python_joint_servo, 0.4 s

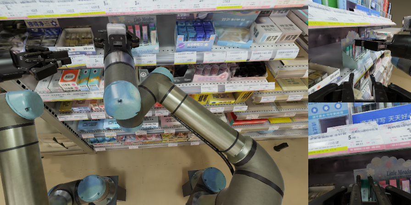R joints 141 -93 77 -163 -134 -171, 390 92 1350, 99 12 -3, 12 -99 -12, 16. L joints 100 -118 86 -110 -155 -144, 297 246 1318, 48 -84 -26, -87 -50 0, 30. Camera -92 -3 1625, 56 -3 -83, -6 -100 -1
right.servo_j([2.468, -1.619, 1.344, -2.842, -2.337, -2.989])
right.gripper.move(0.016)
left.servo_j([1.742, -2.067, 1.500, -1.923, -2.700, -2.516])
left.gripper.move(0.030)

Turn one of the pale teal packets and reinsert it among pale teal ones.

right.servo_j([2.432, -1.610, 1.387, -2.945, -2.294, -2.988])
right.gripper.move(0.000)
